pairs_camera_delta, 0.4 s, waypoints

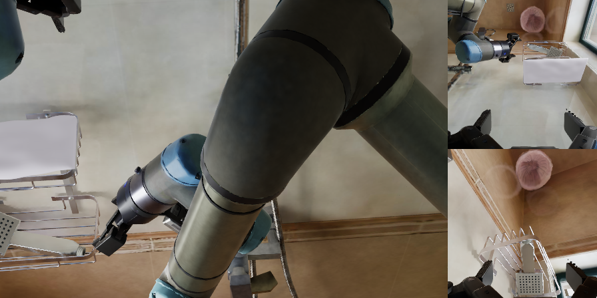R -205 134 1242, -54 39 75, -29 75 -60, 88. L -223 -136 766, -4 22 97, -100 6 -6, 87. Camera 1167, 0 -64 -76

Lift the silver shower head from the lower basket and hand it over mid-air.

R: position x=-59 y=-5 z=+39 rotation rx=+5.1 ry=-13.4 rz=-3.5
